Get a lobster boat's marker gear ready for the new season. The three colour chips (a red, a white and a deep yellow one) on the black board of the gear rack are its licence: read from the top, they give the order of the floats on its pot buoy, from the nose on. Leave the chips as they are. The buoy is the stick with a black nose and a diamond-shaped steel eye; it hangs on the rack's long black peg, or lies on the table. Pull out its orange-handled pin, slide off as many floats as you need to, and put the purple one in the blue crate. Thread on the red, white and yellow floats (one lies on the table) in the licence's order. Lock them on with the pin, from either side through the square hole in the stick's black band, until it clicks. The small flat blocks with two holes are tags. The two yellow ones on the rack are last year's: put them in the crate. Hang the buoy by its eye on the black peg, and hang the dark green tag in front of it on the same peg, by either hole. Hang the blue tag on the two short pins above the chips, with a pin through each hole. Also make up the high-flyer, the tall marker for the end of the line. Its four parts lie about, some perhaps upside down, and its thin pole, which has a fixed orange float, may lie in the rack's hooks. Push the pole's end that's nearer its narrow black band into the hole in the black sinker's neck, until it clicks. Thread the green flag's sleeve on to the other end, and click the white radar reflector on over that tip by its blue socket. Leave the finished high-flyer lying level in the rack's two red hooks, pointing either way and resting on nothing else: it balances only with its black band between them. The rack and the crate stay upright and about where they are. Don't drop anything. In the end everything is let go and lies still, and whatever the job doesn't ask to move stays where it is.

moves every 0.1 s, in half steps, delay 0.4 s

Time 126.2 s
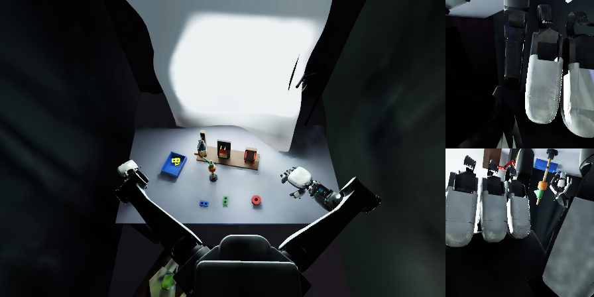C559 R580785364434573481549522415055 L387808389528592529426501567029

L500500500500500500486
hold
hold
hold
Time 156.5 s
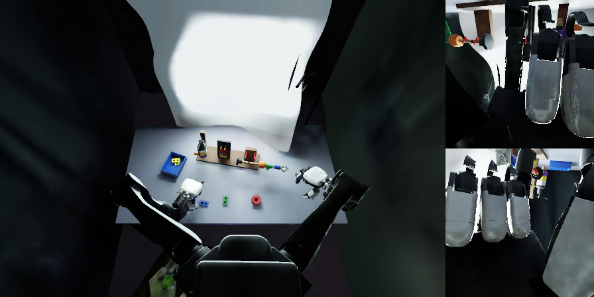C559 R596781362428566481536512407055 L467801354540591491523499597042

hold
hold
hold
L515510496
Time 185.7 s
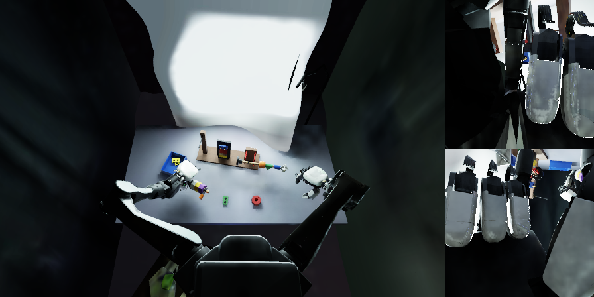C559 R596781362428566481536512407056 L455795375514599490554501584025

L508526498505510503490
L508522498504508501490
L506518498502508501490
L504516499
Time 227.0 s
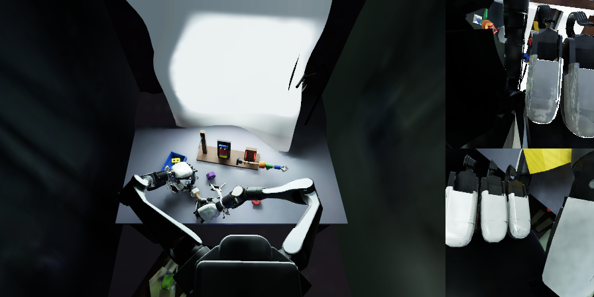C559 R477804348486597521578498563044 L457805374547577457571496570025

R570472498492496502490
R559480502492498500490
R563484502496498501490
R570484498
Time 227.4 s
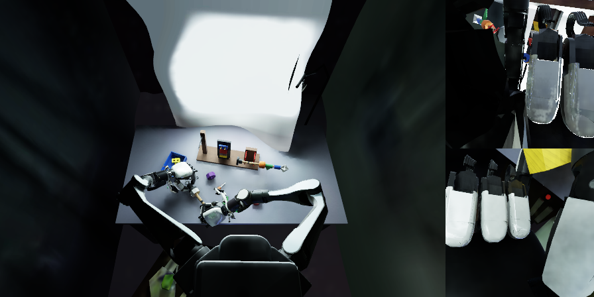C559 R483802343485597517577500564044 L457805374547577456571496570025

R580486495498498501490
R584492494504498499490
R581498491508498500490
R561500488506498498490
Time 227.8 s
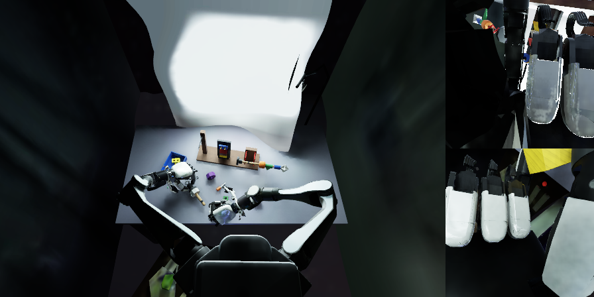C559 R494798342483598514575504566044 L457805374547577457571496570025

R547510490
R540514493502500499490
R535518492501498498490
R526514497
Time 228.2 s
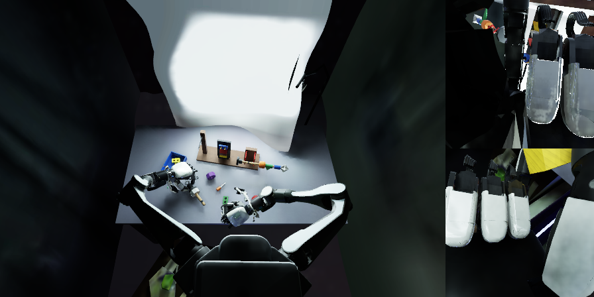C559 R508797340482597516573502569044 L457805374547577457571496570025

R514514498
R509518502
R506518500
R502516499
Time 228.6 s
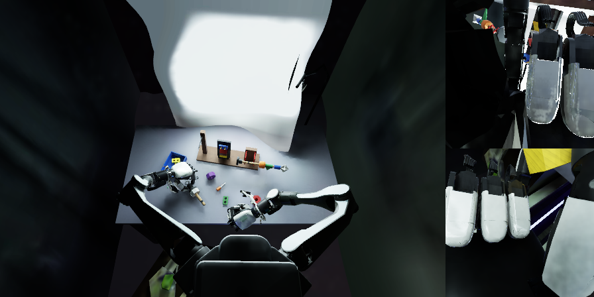C559 R514799338482597517572501570044 L457805374547577457571496570025

R499510498
R500512500
R500514500
R500514500
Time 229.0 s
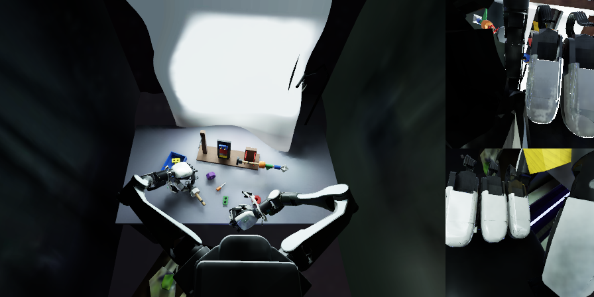C559 R516802338483597518572500570044 L457805374547577457571496570025

R500508500
hold
R502504499500500500522
R502504499500500500522
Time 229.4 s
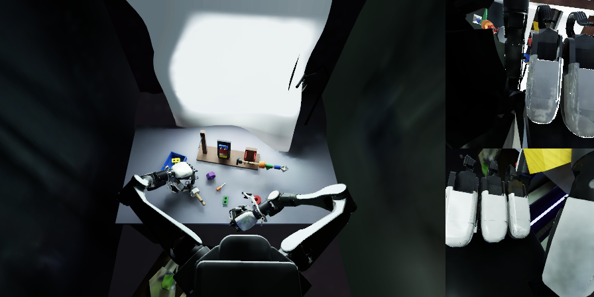C559 R516804338482597518571500570044 L457805374547577457571496570025

R502504499498502499514
R501500502500502500509
R499498502500500500507
R500500500500500500506
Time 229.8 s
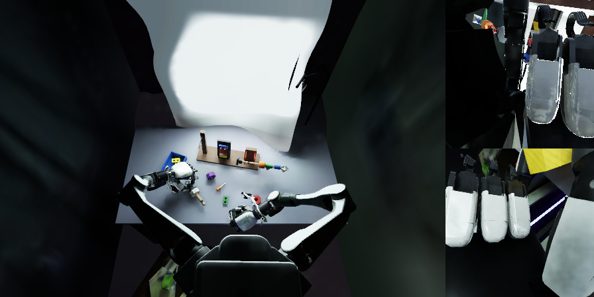C559 R516804338482597518571500570047 L457805374547577457571496570025

R500500500500500500505
hold
hold
hold
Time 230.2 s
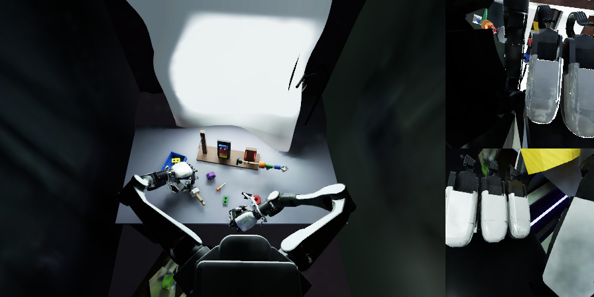C559 R516805338482597517572501570054 L457805374547577457571496570025

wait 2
R503476497
R508452493
R504446499
R497456503503500503500
R480464518504500507500
R464464527503498510500
R450464535501498512505
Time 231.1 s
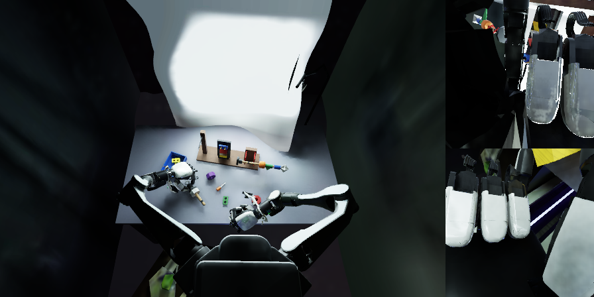C559 R517800337483597516572501569055 L457805374547577457571496570025

R442466536501496512505
R446472530501496510505
R440486530496496509505
R434498530491498505505
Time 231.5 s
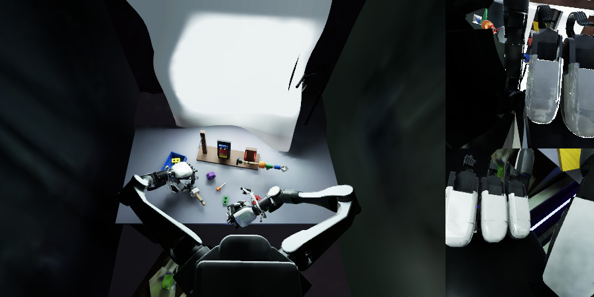C559 R512793340479596518572503569055 L457805374547577457571496570025

R450502521495498504500
R447502518498500501505
R440508524494504495505
R427506529497504497500
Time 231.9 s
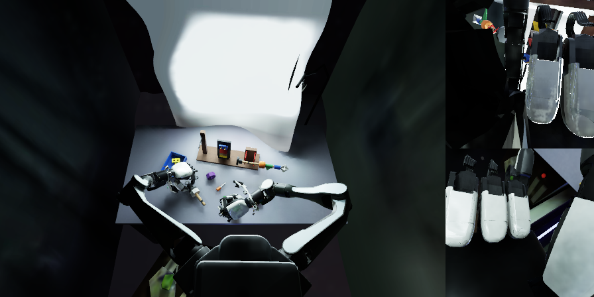C559 R502789347473595515571509570055 L457805374547577457571497570025

R422504531499504496505
R423506529501504496500
R421504529505504496500
R428508525505504496500
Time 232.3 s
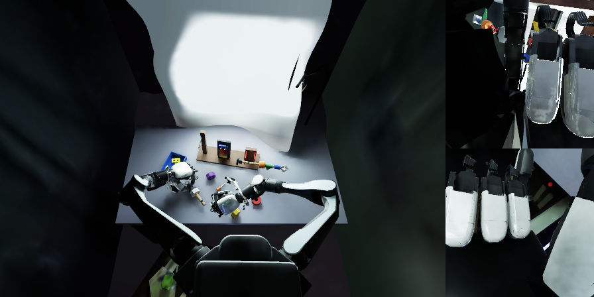C559 R492790352475596512572511568056 L457805374547577457571497570025

R437510518505504496500
R448512515503502497500
R467506508
R474506505504500499500
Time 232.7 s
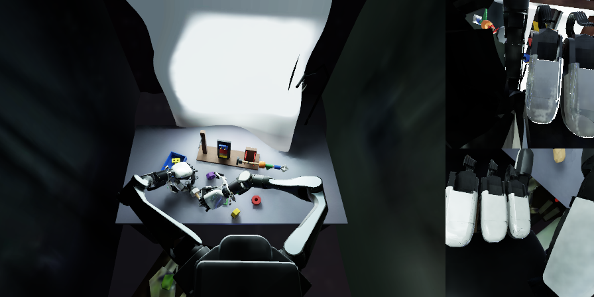C559 R479792358479597512576508565057 L457805374547577457571497570025

R476510505503502497500
R478510509
R479508506504500499500
R483506505
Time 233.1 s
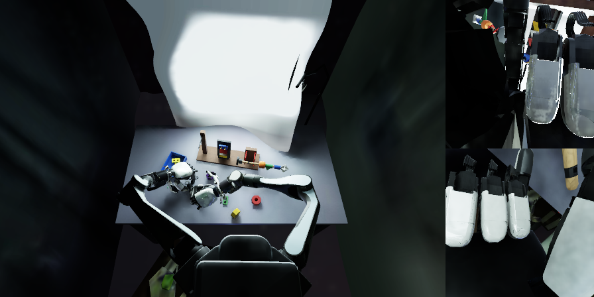C559 R471794361481597515577505564057 L457805374547577457571497570025

R485506504503502497500
R485506504
R483506505
R487504504
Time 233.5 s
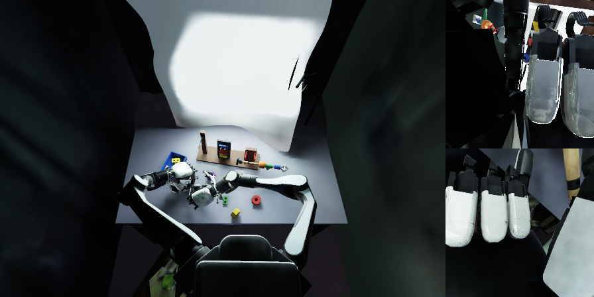C559 R468796362483597516577503563057 L457805374547577457571497570025

R494500502
hold
hold
hold
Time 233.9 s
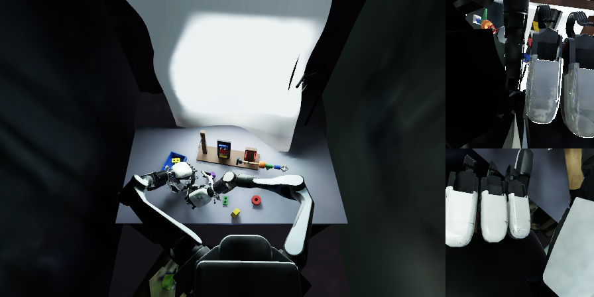C559 R465797363485597517578501562057 L457805374547577457571497571025

R497510505
R498520507502498499500
R497524505
R498524501
R498520499
R498516499
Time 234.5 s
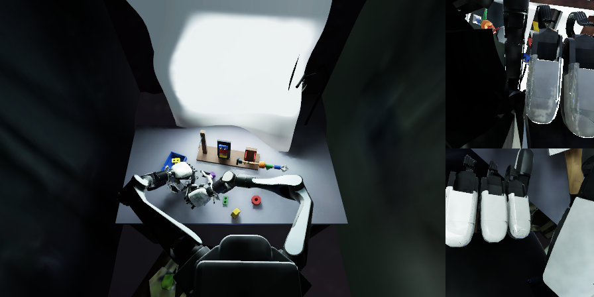C559 R464798364484597519578501563057 L457805374547577457571497571025

R498516499500498500500
R498518499
R499514498
R501508498498500501467
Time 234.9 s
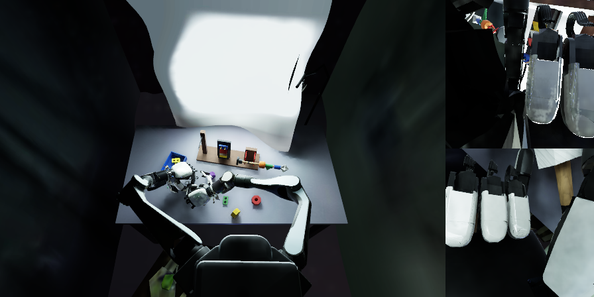C559 R464801365485597519578500563057 L457805374547577457571497571025

R499502498498500501467
R499502498500500500479
R502504499500500500487
R501502498500500500487
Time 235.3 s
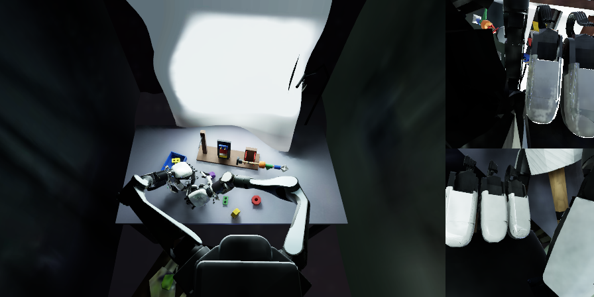C559 R464804366484597520577500563054 L457805374547577457571497571025

R502502499500500500487
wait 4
R510500485
R521500471
R529500464
R531500464
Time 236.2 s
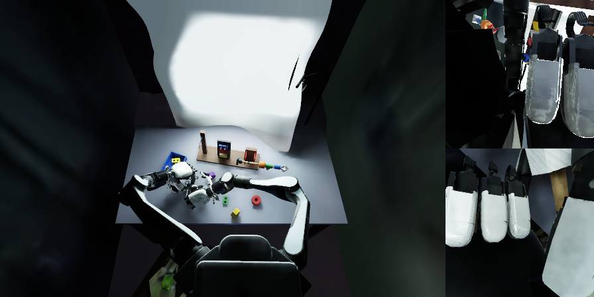C559 R464804365484597519577500564044 L457805374547577457571496571025

R531500464
R531500464
R531500464
R533500461
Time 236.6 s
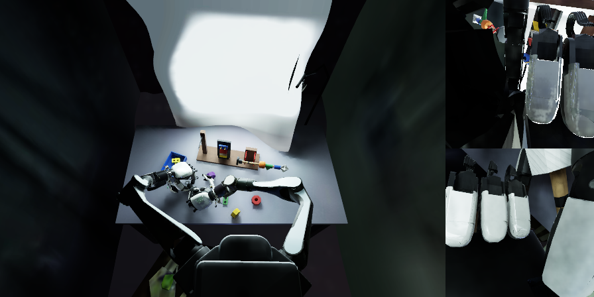C559 R467804361484597520578500563044 L457805374547577457571496570025

R533500461
R533500463
R532498466
R532498466
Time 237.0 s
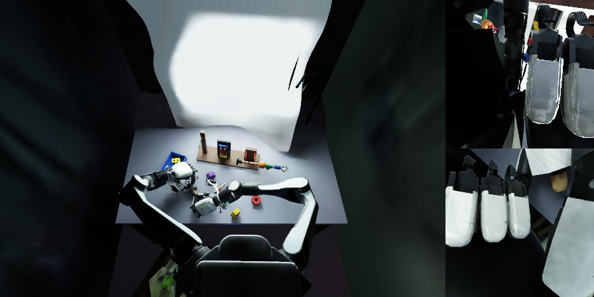C559 R472804354484597521577500563044 L457805374547577457571496570025

R533494478
R535488490
R547478511
R561472522502502501490
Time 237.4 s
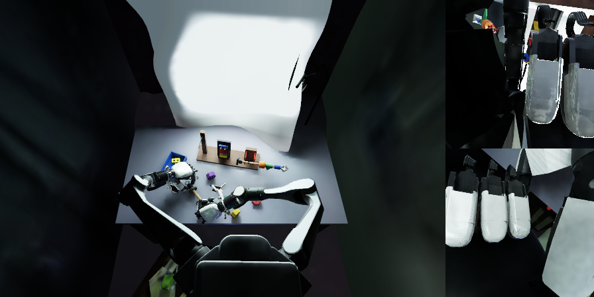C559 R478804347484597520577500564044 L457805374547577457571496570025

R569472536502506501490
R569474544502510501490
R565476546502512499490
R560478549500514500490
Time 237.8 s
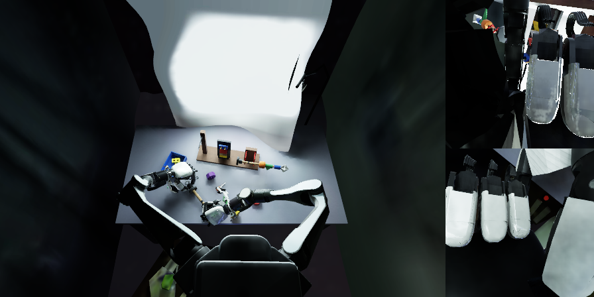C559 R485802345484597519577500564044 L457805374547577457571496570025

R555478555501516504490
R555478559501518504490
R558490562499520502490
R558500564498520501490
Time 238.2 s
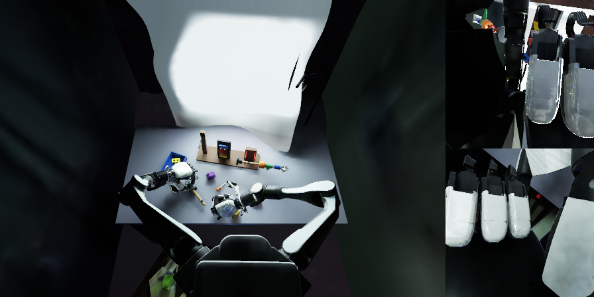C559 R498798352485597521581500559044 L457805374547577457571496570025

R543504548498516501490
R535512536499512498490
R529518529498510499490
R526518524499508498490
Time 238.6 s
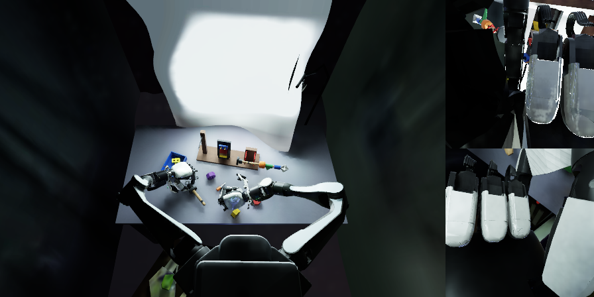C559 R507795362485596522586502550044 L457805374547577457571496570025

R521514521499506498490
R510516512
R502516506
R498516501
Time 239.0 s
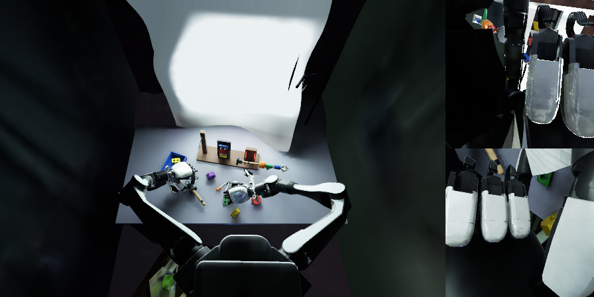C559 R514797369488597522590502543044 L457805374547577457571496570025

R496514501
R498508501
R498508501
R496510501
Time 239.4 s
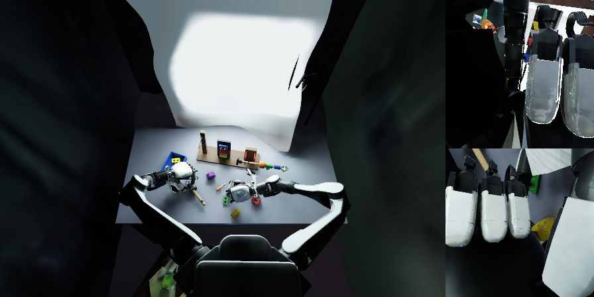C559 R517801371489597523591501541044 L457805374547577457571496570025

R496514501
R496508501
R496504499
R498504499499500498522
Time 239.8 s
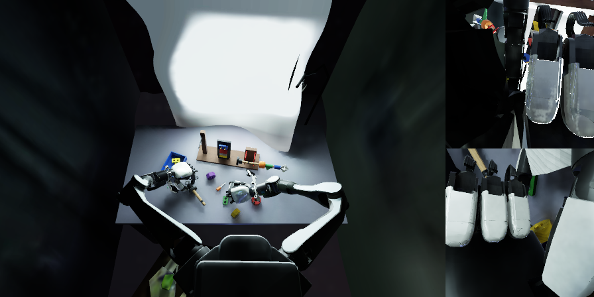C559 R517803371489597522591501541044 L457805374547577457571496570025

R498504499499502498522
R498502499499502498513
R498498499500500500509
R498498501501500502507
